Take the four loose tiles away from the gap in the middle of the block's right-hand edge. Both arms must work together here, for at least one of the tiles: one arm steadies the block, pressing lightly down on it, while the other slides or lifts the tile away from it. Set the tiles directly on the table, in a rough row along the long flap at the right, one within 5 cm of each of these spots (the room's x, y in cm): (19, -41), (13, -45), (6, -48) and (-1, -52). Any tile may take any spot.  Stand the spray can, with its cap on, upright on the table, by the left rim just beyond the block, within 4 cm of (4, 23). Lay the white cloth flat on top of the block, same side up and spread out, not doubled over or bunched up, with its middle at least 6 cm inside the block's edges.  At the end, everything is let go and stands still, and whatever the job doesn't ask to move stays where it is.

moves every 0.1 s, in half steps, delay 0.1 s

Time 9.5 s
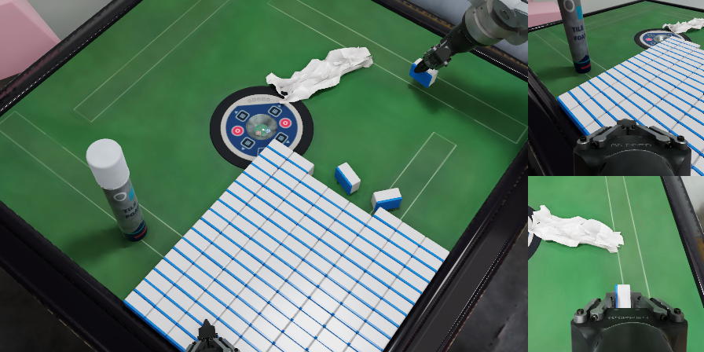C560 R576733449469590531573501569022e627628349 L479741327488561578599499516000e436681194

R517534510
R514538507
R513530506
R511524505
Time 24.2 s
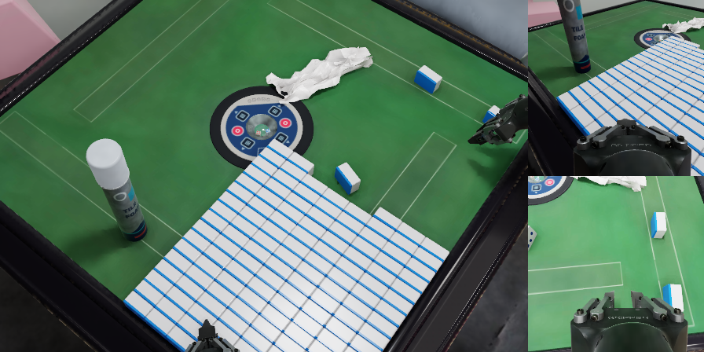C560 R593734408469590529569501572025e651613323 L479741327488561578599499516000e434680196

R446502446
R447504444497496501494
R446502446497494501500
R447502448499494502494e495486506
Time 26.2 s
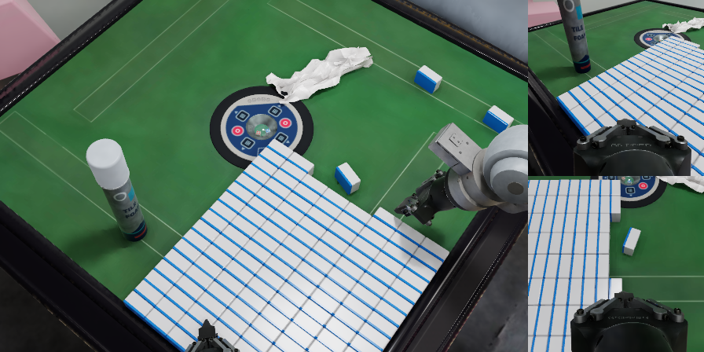C560 R556735372466590526562501578000e648613328 L479741327488561578599499516000e434680196

R491502487
R489502486
R494502490
R494502493
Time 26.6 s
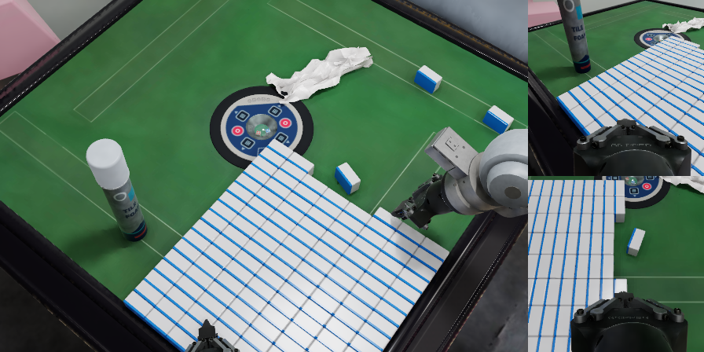C560 R554735371466590526562501578000e647613329 L479741327488561578599499516000e434680196

R500502496
R500502496
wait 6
R499514497 L500504500
R500530496 L500510500
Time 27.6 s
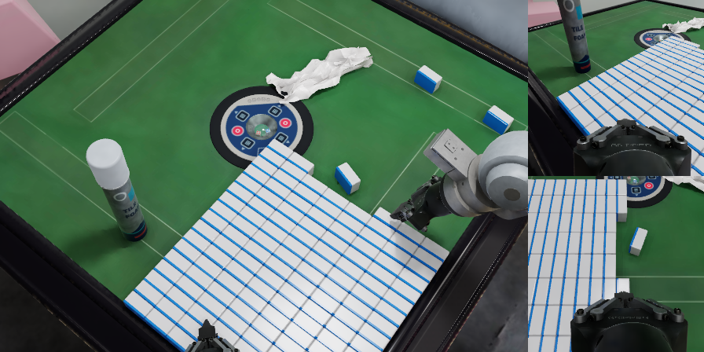C560 R553736370465590526562502578000e647614329 L479741327488561578599499516000e434680196

R504530497 L500514500
R504524500 L500518500
R500514513 L499518497
R501512521 L500516496
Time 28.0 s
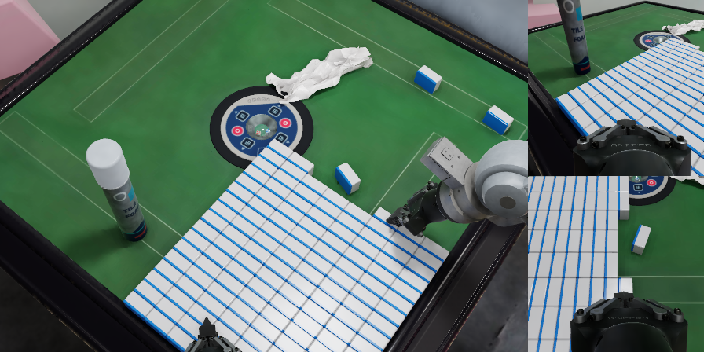C560 R552739370464590526562502578000e646615331 L479741327488560579599499516000e434680196

R501512527 L499516493
R503512532 L499516493
R500500500500500500500 L500500500500500500500
R500500500500500500500
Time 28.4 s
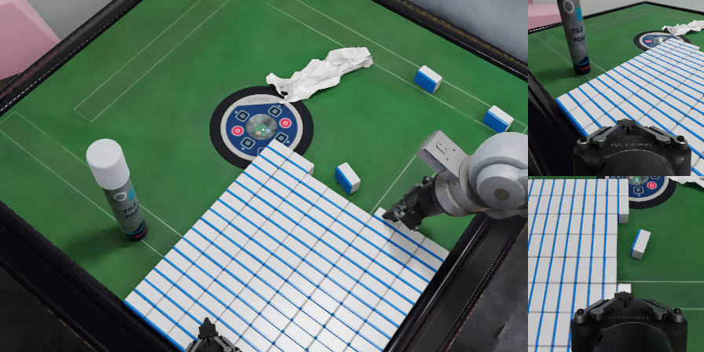C560 R551739373464590526562502579000e645616332 L479741327488560579599499516000e434680196

R507502481
R502502496
R502502496
R503502499
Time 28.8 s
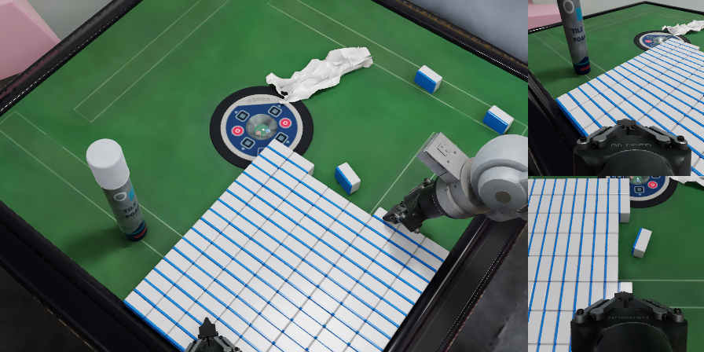C560 R551739371464590525561503579000e645616332 L479741327488560579599499516000e434680196

hold
R501496503494506489500 L500504500
R497490505486510478500 L500508500
R484492515482508476500 L500508500
R476494528486510482500 L500508500
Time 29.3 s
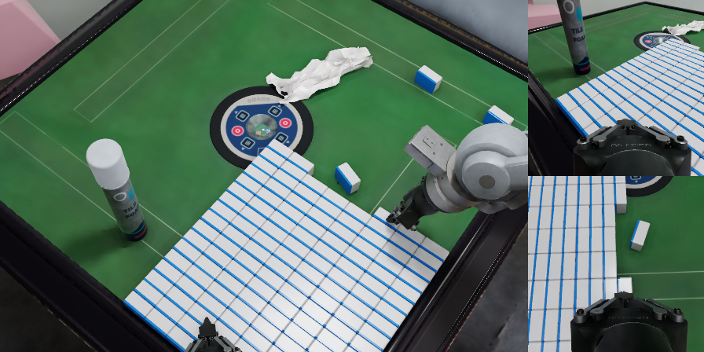C560 R552739370478596517566502575000e643619335 L479741327488560579599499516000e434680196

R477494529492504489500 L499508497
R486496529493506488500 L499508497
R492496516488502488500 L501508498
R488496525483502481500e387404586 L501508498
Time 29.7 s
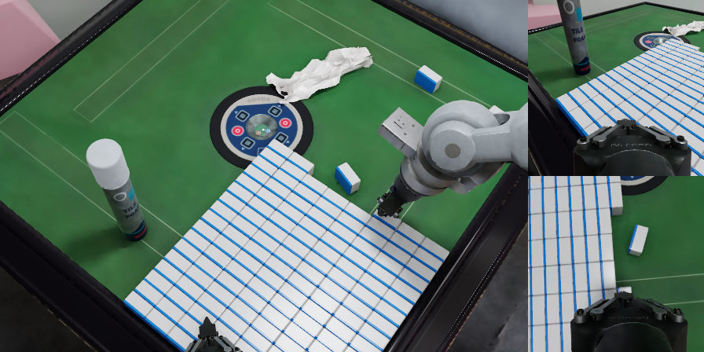C560 R549739373482597514569502572000e638623340 L479741328488559579599499516000e434680196

R501504527479504475500e366392592 L499508497
R500500500500500500500 L500500500
R500500500500500500500
R499492511
